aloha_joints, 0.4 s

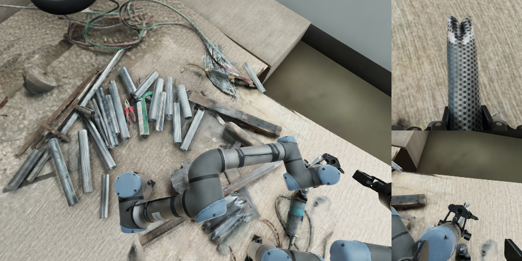R joints -72 -58 -93 -89 81 16, 373 -421 545, 52 1 -86, -1 -100 -1, 87. L joints -142 -143 -50 -61 98 -26, 465 -406 116, 28 -14 -95, -44 -90 0, 39. Camera 52 37 1258, 29 14 -95, 45 -90 0
[-2.487, -2.487, -0.876, -1.067, 1.712, -0.452, 0.44, -1.251, -1.008, -1.627, -1.558, 1.416, 0.282, 0.99]

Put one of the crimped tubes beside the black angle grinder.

[-2.449, -2.715, -0.603, -1.114, 1.701, -0.431, 0.00, -1.251, -1.008, -1.627, -1.558, 1.416, 0.282, 0.99]
